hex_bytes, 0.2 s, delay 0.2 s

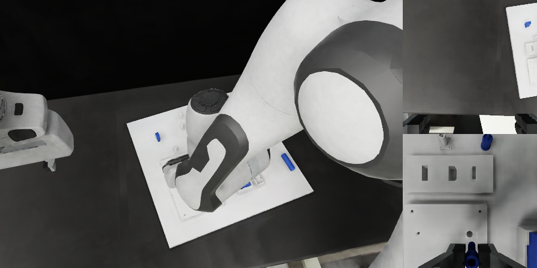R 17 740 402, 0 100 1, 93 0 38, 12. L -297 498 281, 2 100 -1, 97 -2 23, 78. Camera 796, 0 81 58, 100 0 0

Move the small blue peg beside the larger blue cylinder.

8028007FC800800800FFF800800800800800800000
